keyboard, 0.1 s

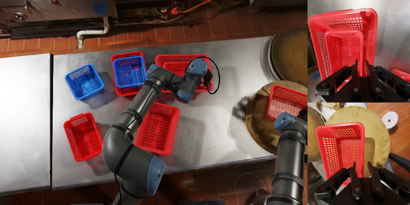R 715 1041 279, 6 98 20, -32 21 -92, 42. L 221 1151 521, -1 98 18, 3 18 -98, 26. Camera 1255, 4 94 34, 100 -4 0

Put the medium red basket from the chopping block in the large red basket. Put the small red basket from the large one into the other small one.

R> d1 f4 w1 x40 L> f6 w2
